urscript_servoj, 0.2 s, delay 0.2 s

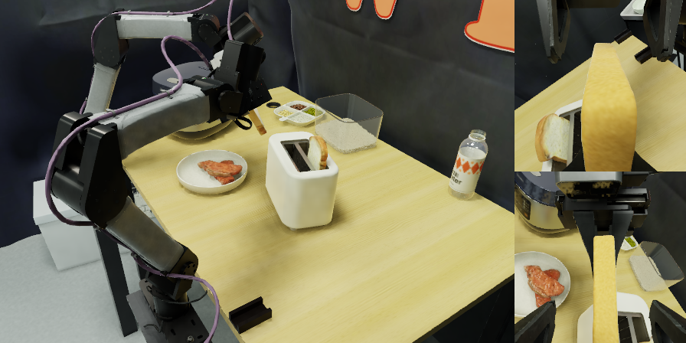R joints 20 62 60 -22 -34 -40, 285 -108 334, 52 79 -33, 83 -37 42, 65. L joints -32 114 113 -50 58 75, 325 -61 301, -18 -89 -41, -83 37 -42, 8. Camera -150 -873 697, 44 72 -54, 85 -53 0
servoj([0.3565, 1.0791, 1.0497, -0.3786, -0.5895, -0.6965]) # right
rq_move(71) # right
servoj([-0.5666, 1.9921, 1.9686, -0.8768, 1.0188, 1.3089]) # left
rq_move(232) # left

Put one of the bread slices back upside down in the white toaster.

servoj([0.3861, 1.1261, 1.0317, -0.2968, -0.5598, -0.6849]) # right
rq_move(68) # right
rq_move(243) # left
